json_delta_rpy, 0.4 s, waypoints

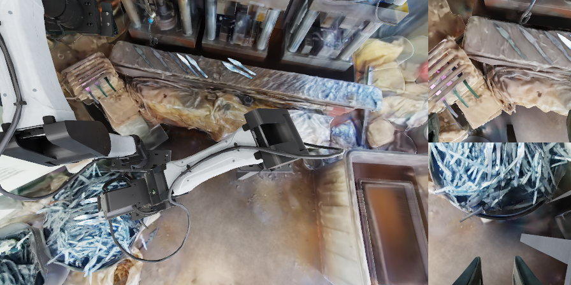R -144 206 610, -13 51 -85, 96 27 2, 26. L 273 278 831, 50 2 -87, 1 -100 -1, 98. Camera -136 -4 1216, 29 -5 -96, 0 -100 5

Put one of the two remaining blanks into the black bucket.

{"right": {"position": {"x": 63.3, "y": -104.6, "z": 21.3}, "rotation": {"roll": -2.9, "pitch": -0.1, "yaw": -1.7}}, "left": {"position": {"x": -0.1, "y": 0.0, "z": 0.1}}}
